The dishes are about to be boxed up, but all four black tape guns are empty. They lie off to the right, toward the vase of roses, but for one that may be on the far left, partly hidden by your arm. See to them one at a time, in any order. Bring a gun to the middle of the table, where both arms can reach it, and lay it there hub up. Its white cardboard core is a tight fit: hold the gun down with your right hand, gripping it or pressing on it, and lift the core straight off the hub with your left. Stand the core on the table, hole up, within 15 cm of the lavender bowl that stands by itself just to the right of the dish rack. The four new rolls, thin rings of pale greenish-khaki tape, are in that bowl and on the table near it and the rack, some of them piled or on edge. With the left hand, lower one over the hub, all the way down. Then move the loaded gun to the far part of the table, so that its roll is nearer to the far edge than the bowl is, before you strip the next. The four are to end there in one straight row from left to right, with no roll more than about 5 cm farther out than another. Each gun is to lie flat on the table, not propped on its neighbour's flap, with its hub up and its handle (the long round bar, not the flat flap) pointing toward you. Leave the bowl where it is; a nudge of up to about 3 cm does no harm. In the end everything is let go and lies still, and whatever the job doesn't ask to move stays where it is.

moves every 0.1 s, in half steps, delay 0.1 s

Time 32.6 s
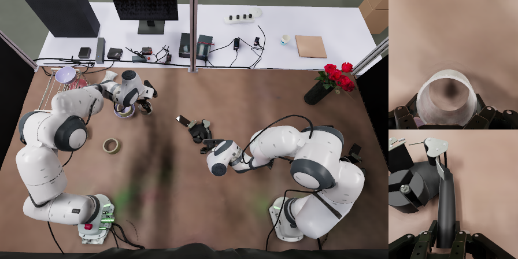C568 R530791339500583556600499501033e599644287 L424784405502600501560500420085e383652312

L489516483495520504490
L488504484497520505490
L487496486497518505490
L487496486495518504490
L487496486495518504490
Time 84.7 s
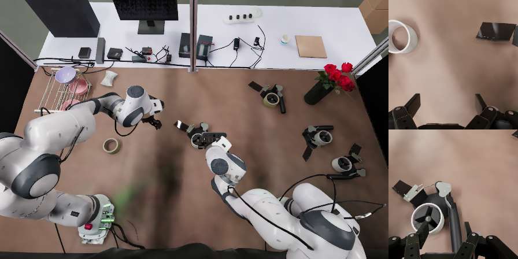C568 R528761336498581558600500503062e584646223 L442758362500600499588500453087e384630278

R531516464495486497500
R525512475494490499500
R524510477494492499500
R524512477494492499500
R524512477495492497500
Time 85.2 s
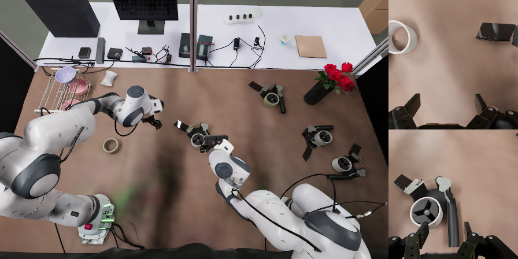C568 R529762335497581558600500506062e586644223 L442758363500600500588500453087e384630278

R521512477494492499500
R516508484494494499500
R507504490
hold
hold
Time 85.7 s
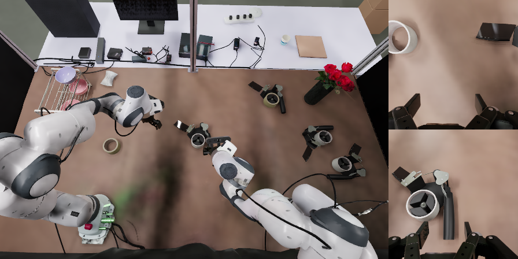C568 R532764332495583555600499509062e589642224 L442758363500600500588500453087e384630278

R495498504
R497498505
R497498505
R497498505
R497498505
R497498505
R497498505
R497500505
R500500504
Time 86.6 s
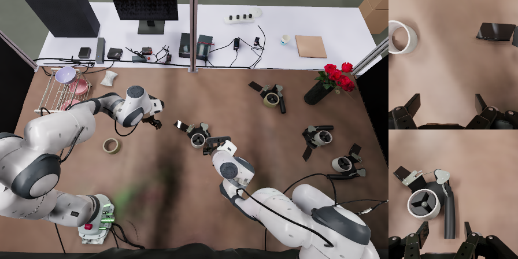C568 R531763331495584554600500510062e590641225 L442758363500600500588500453087e384630278

R502500505
R503502504
R503502504
R500498504e494508490
R493488501504502502500e501502489
R481474497503500504500e514494492
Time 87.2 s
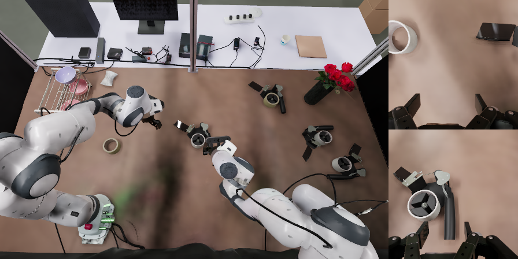C568 R531763332495583555600499510062e590641224 L442758363500600500588500453087e384630278

R472456489502500508500e528484490
R462438482502500513500e546474491
R458426473499500515500e560466494
R456420464495500518500e573456503
R458420456489498519500e585448519
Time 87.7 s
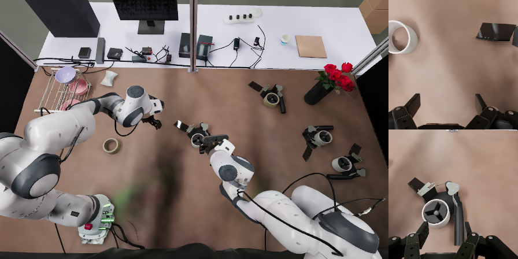C568 R523750332489579561599504514062e595639222 L442758363500600500588500453087e384630278

R462426452486498522500e595442536
R469436451481500519500e600438555
R477452454476500519500e598440571
R483468456475500516500e594442587
R490488460473502512500e587448600
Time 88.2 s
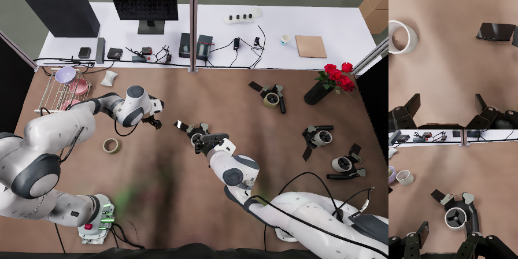C568 R516732328478576561598515517062e608633222 L442758363500600500588500453087e384630278

R499512465472502510500e574456611
R504538472470504504500e560464619
R510560478470504500500e544472624
R514582483472506496500e526480628
R518602487475506491500e510488628
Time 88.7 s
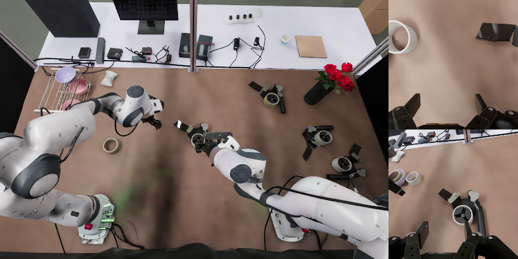C568 R516726325473578556596522515062e621627234 L442758363500600500588500453087e384630278

R523618492478506486500e494496624
R527630496480506482500e477502617
R531636501484506480500e464508608
R537640504490506476500e453512595
R540638506493506476500e445516584
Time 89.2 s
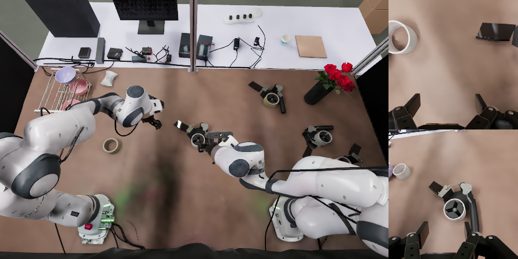C568 R521738327478583552598519511062e624625249 L442758363500600500588500453087e384630278

R542632507496504475500e440518572
R541624509498504474500e441520561
R541614509502504476500e442520553
R539604508503504479500e443520542
R535592503502502480500e446518532
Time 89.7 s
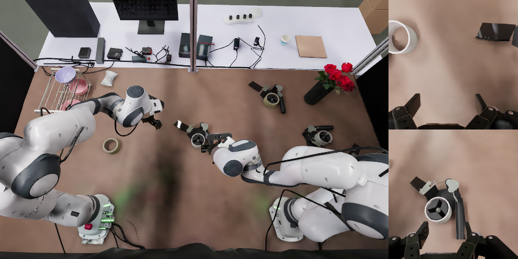C568 R527752331488583554599508510062e618627258 L442758363500600500588500453087e384630278

R531582501501502482500e450516525
R526570498501502485500e455514519
R522560494500502487500e462512516
R521556491500502488500
R519552490498502487500
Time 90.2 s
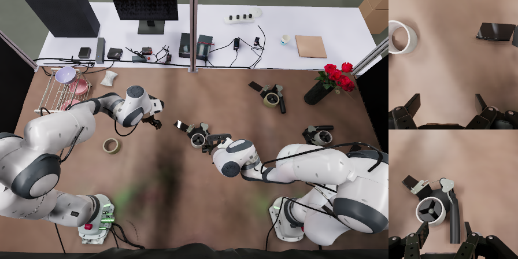C568 R529757333491582556599504510062e614628261 L442758363500600500588500453087e384630278

R521552491497502489500
R522552489497502489500
R517548489497502489500
R512536491498502492500
R506518494
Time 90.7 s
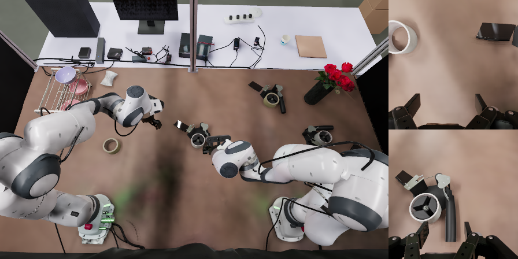C568 R531762332495583556600500509062e612629262 L442758363500600500588500453087e384630278

hold
R498492504
R501490503
R502492501
R504494497
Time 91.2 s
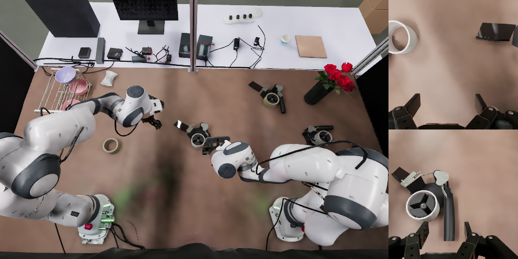C568 R531764332496583556600499509062e610630263 L442758363500600500588500453087e384630278

R504496497
R504496497
R504496497
R504496497
R504496497
R504496497
R505498496
R505500496
R505502496
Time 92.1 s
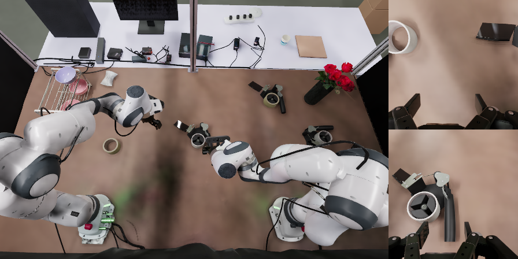C568 R531763332496583556600499509062e611629263 L442758363500600500588500453087e384630278

R505502496
R504502497
hold
hold
hold
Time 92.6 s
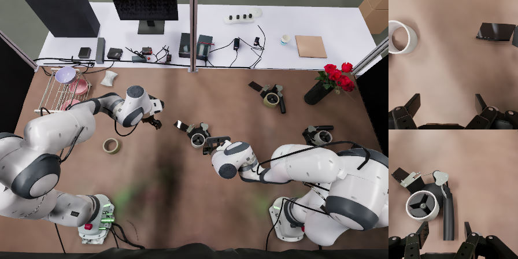C568 R532763332496583556600499508062e611629263 L442758363500600500588500453087e384630278

hold
R500504500
R500510500
R498530499
R497552501
R496572503
R491590504
R487584507
R480570507
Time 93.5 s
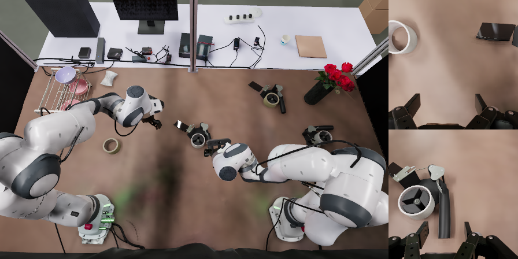C568 R534770331498583556600497508062e608631264 L442758363500600500588500453087e384630278

R475546512499498506500
R474530513499496506500
R477520513499496506500
R478516511500496504500
R481518510
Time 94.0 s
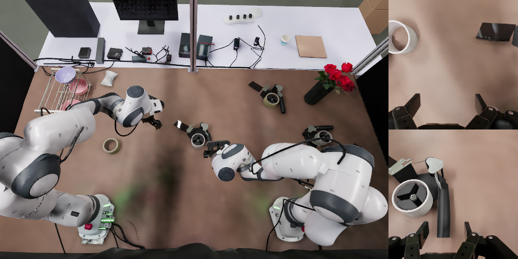C568 R534775331498583556600497508062e603633266 L442758363500600500588500453087e384630278

R481518510
R485518508
R488516505
R492512502
R495504502
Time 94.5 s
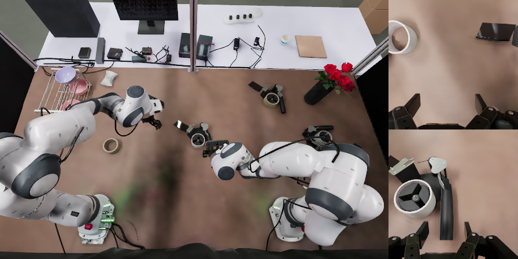C568 R532778332496583555600499509062e601634268 L442758363500600500588500453087e384630278

hold
R501494498
R502494496
R502494496
R504494497
R504494497
R504494497
R504494497
R504494497
R504496497 L504500502
R503500495502502501500 L506500501
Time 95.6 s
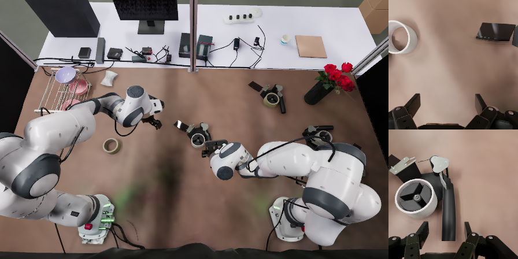C568 R531778332496583555600499509062e600635268 L442758363500600500588500453087e384630279

R505510496 L523504499
R505522498 L542508498
R505538503 L579514493
R504554509 L609520491
R502566513 L647526489
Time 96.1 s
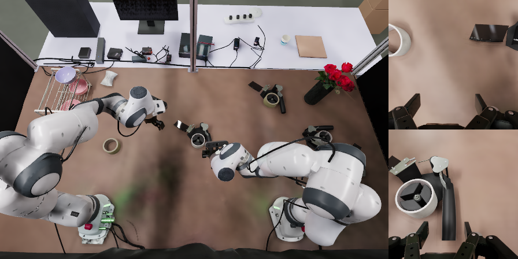C568 R531779332495582557600500509062e600635268 L448759361502600499588498452087e386631281

R497574514 L670534490
R489568517 L685538491
R484560516 L689542491499496506500
R483546514 L685542494499496506500
R485534510 L684540497501496507500
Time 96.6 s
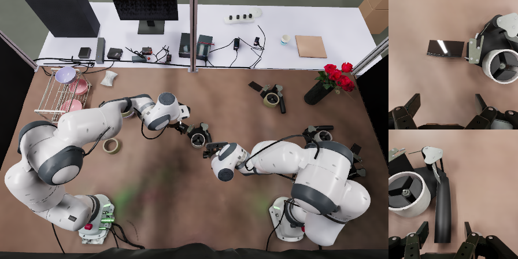C568 R533787333496582557600499508062e595639271 L481764356504600499587496451087e397640291

R487526507 L666536501502496508500
R488520505 L647532505502496508500
R488518505 L612532511504496509500
R490520506 L583532515506494510500
R491518504 L547536519506494510500
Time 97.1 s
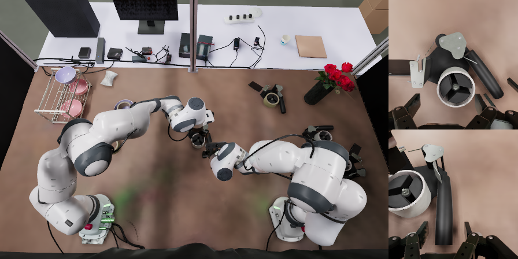C568 R532788334496582557600499508062e592640272 L512771353504600496587494451087e413656299

R494516503 L524536518506494510500
R496510503 L507530517506496510500
R499504502 L499522515509496509500
L498510512509496509500
R503496499 L497502510509496509500
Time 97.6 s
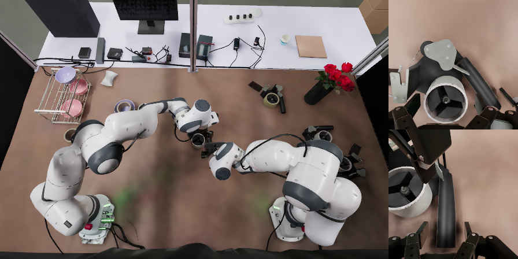C568 R531791334496583556600499509062e590642273 L515778354504600495587495451087e418663302

R503494499499500502460 L499498511510496507500
R503494499499500502460 L497496510510496507500
R503494499500500500460 L497498510509496509500
R504494500500500500460 L497498510509496509500
R503494499500500500468 L499498506505496507500
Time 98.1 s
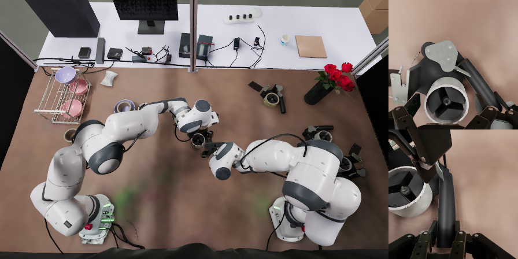C568 R531791334496583556600499509032e590642273 L515778354503600497587496452087e418663302

R503494499500500500468 L501498503504498505500
R503494499500500500468
R503494499 L496502503
R503494499 L496502503
R503494499
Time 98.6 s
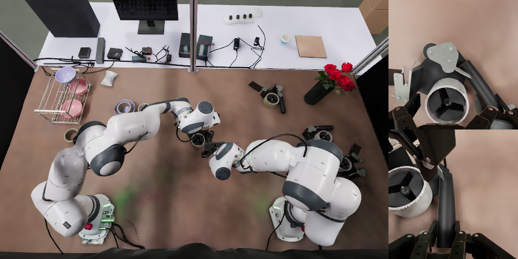C568 R531791334496583556600499509033e590642273 L515777355500600500588500453087e420663301

R503494499
R503494499
R501494498
R501496498
R498496499
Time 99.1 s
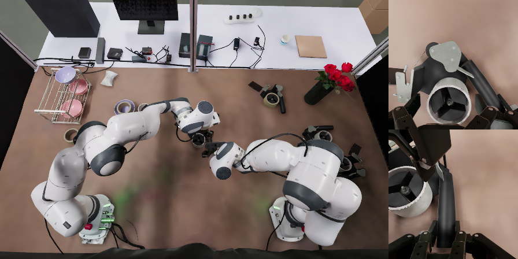C568 R532791334496583556600499508033e591642273 L515777355500600500588500453087e420664301

R496496498
R496496500
R497496501
R499496502
hold
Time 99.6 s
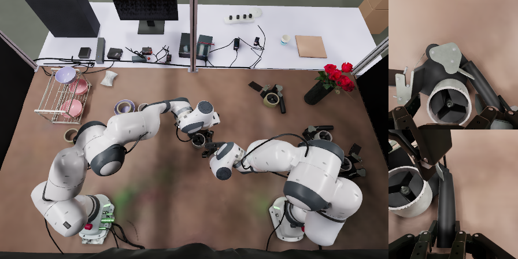C568 R531791334496583555600500508033e591642273 L515777355500600500588500453087e420664301

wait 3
L498502499
L500504500
L501514498
L501524498
L501538498
L503546499
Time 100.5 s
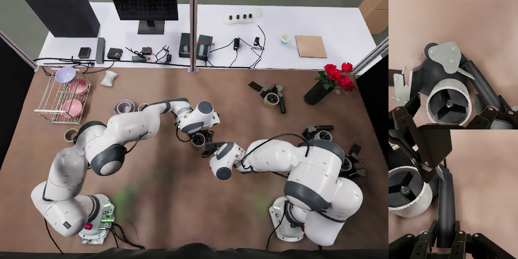C568 R531790334495583556600499509033e591642273 L515779355500600499588500453087e420664301

L504544502
L507538504
L504528500
L502520496
L495516488
